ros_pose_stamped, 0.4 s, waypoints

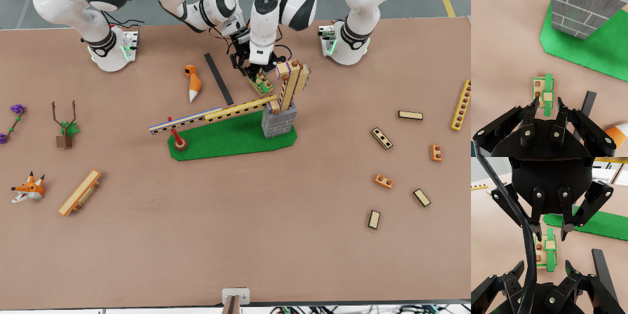R 115 106 50, 60 38 -71, 54 -84 0, 90. L 167 121 86, 0 0 -100, 54 -84 0, 47. Camera 867 30 1046, -34 -1 -94, 2 100 -2
right_pose: {position: {x: 0.1152, y: 0.1057, z: 0.0498}, orientation: {x: -0.887, y: -0.258, z: -0.368, w: 0.109}}
right_gripper: {position: 0.0897}
left_pose: {position: {x: 0.1673, y: 0.1209, z: 0.0859}, orientation: {x: 0.959, y: 0.284, z: -0.001, w: 0.002}}
left_gripper: {position: 0.0467}

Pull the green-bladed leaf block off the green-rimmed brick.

right_pose: {position: {x: 0.1382, y: 0.1238, z: 0.0162}, orientation: {x: -0.888, y: -0.259, z: -0.366, w: 0.107}}
right_gripper: {position: 0.0898}
left_pose: {position: {x: 0.1688, y: 0.1215, z: 0.0865}, orientation: {x: 0.959, y: 0.283, z: 0.001, w: 0.001}}
left_gripper: {position: 0.0466}
